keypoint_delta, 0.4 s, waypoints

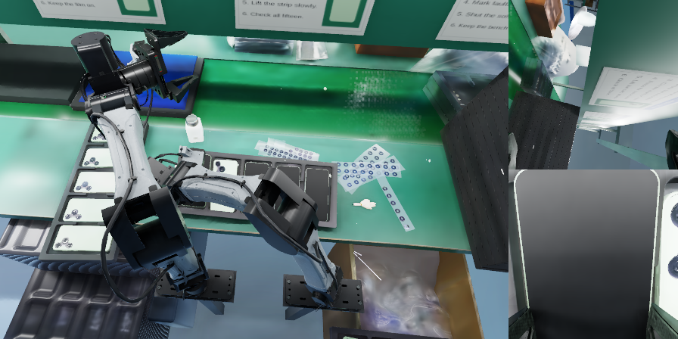R -160 754 403, 2 81 59, 100 4 -9, 70. L -143 429 536, 78 6 62, -9 -97 21, 97. Camera 832, 1 86 51, 100 -1 0

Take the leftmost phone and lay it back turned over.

R495509500511502495489501497 L500500500500495501500504499
